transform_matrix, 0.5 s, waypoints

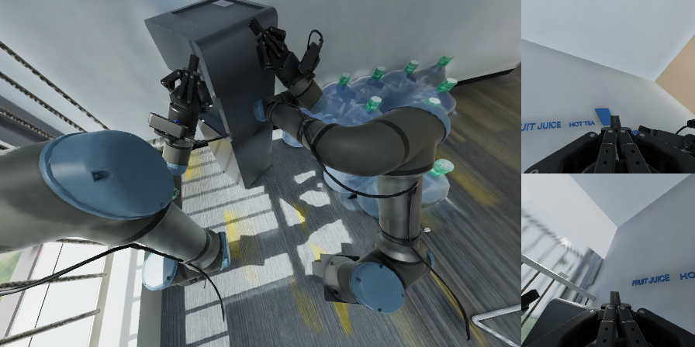R 579 51 906, 8 70 71, 88 -39 29, 0. L 446 184 885, 49 -42 77, -17 -91 -38, 0. Camera 53 -8 1061, 48 7 -87, 7 -100 -4
right matrix: -0.476 0.875 0.083 0.579 -0.594 -0.390 0.704 0.051 0.648 0.286 0.706 0.906; gripper: 0.000
left matrix: -0.858 -0.167 0.486 0.446 -0.059 -0.908 -0.415 0.184 0.510 -0.385 0.769 0.885; gripper: 0.000

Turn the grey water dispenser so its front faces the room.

right matrix: -0.555 0.773 0.307 0.528 -0.551 -0.618 0.561 0.108 0.623 0.142 0.769 0.852
left matrix: -0.786 -0.322 0.527 0.482 0.261 -0.947 -0.189 0.215 0.560 -0.011 0.828 0.854
